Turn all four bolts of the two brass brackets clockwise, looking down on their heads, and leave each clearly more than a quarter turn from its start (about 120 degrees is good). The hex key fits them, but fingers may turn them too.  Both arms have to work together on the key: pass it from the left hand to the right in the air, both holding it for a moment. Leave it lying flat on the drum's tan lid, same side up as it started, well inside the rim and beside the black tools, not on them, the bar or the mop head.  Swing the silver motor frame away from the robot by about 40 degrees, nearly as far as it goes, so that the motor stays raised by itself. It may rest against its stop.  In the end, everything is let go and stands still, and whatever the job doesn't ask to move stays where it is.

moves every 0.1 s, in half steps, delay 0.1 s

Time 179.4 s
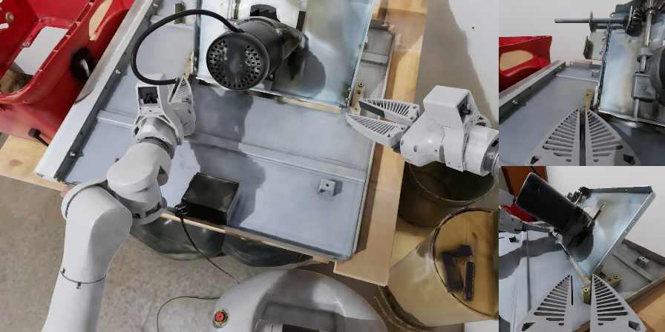C563 R534656355435543563570500572032e601634220 L447660383502543590600500498010e404647239

L503496504
L503498506
L503502506
L501502506
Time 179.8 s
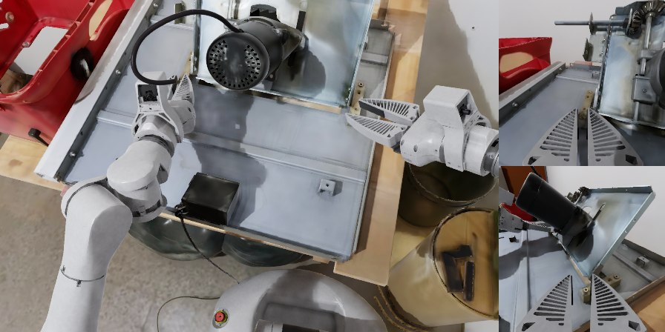C563 R534656355435543563570500572032e601634220 L447660383502543590600500498015e404646240

L501504506
L501504504
L501502504
hold
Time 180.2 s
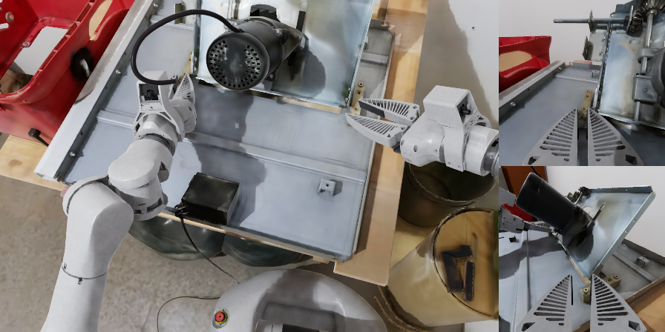C563 R534656355435543563570500572032e601634220 L447660384502543590600500498015e405646241

L500502502
L500502502
L498504502
L498506502
